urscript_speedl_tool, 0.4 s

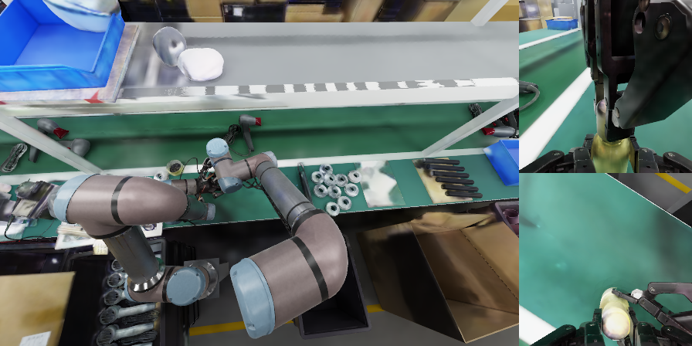R -126 866 348, 0 100 0, -79 0 -61, 30. L -130 910 345, 81 51 28, 33 -1 -94, 40. Camera 973, 4 91 41, 100 -4 0

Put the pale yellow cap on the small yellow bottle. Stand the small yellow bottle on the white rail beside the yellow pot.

speedl(in_tool([-0.001, 0.000, 0.000, 0.00, 0.00, 1.02]), a=5) # right
rq_move(255) # right
speedl(in_tool([-0.001, -0.001, 0.000, 0.00, 0.00, 0.00]), a=5) # left
rq_move(253) # left
